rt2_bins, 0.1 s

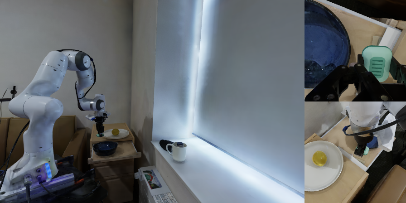R 496 254 109, -3 -1 -100, 27 96 -2, 45. Camera -225 -830 568, 79 59 -13, 60 -80 2

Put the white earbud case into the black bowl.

0 124 117 129 129 127 125 243
